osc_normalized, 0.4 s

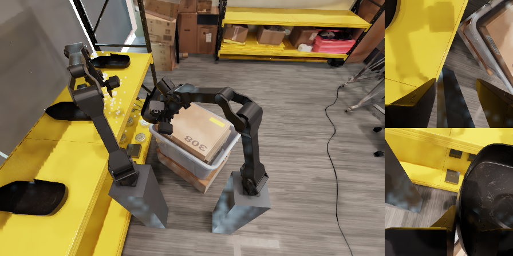R 248 167 179, 2 58 -81, 97 17 15, 4. L 358 442 210, 7 -9 -99, 36 -93 11, 43. Camera -254 -20 799, 61 3 -79, 7 -100 1

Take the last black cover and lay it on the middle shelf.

[0.000, 0.000, 0.000, 0.000, 0.000, 0.000, 1.00, 0.163, -0.726, 0.142, 0.020, 0.024, -0.396, -0.02]
